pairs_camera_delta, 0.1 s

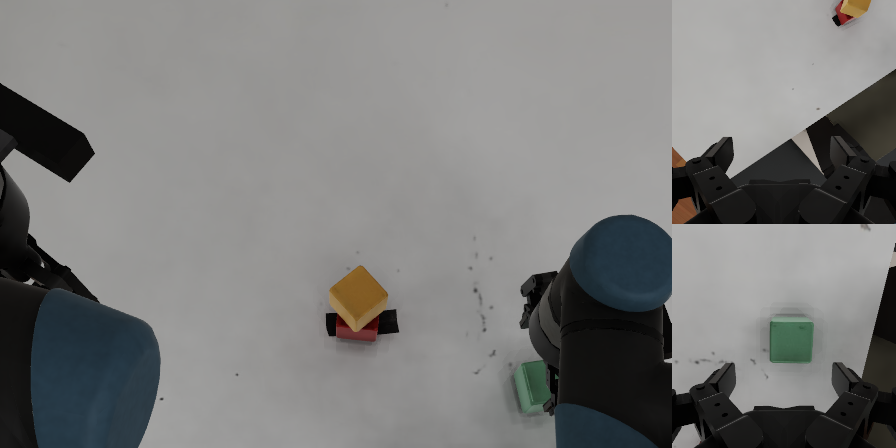R 218 149 886, 0 42 91, 17 89 -41, 85. L -233 47 636, 0 41 91, 84 49 -23, 85. Camera 962, 0 -42 -91

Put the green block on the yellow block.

R: position x=+11 y=+8 z=+5 rotation rx=+0.0 ry=+0.6 rz=+1.4 grip=+1
